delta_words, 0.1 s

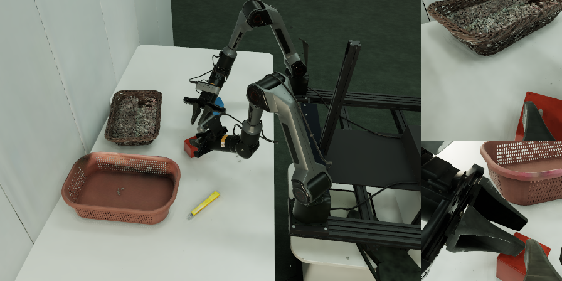R -42 857 1008, -38 36 -85, -91 0 41, 21. L -44 889 951, -74 39 55, 60 0 80, 30. Camera 968, 1 69 73, 100 -1 0

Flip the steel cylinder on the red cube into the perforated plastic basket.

R right 9 down 1 away 18 tipaway 5 cw 1 tipright 2 open 1 L left 14 down 5 away 8 tipaway 1 ccw 2 tipleft 1 open 1
